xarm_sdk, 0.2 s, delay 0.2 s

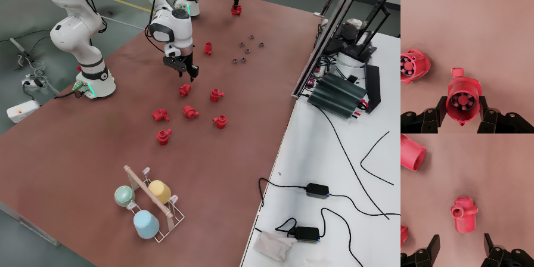R 412 -304 109, 1 10 -99, -100 7 0, 67. L 321 674 102, 1 -2 -100, 38 -92 2, 45. Camera 853 -1126 859, -22 56 -80, 89 44 6
right.set_servo_cartesian([412.5, -304.5, 109.3, -179.9, 5.9, -94.0])
right.set_gripper_position(671)
left.set_servo_cartesian([320.7, 674.3, 102.4, 178.9, 0.0, 22.6])
left.set_gripper_position(451)

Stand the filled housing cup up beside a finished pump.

right.set_servo_cartesian([410.3, -306.6, 111.3, -179.8, 5.7, -94.1])
right.set_gripper_position(679)
left.set_servo_cartesian([325.3, 694.2, 75.5, 179.9, -0.1, 22.4])
left.set_gripper_position(52)
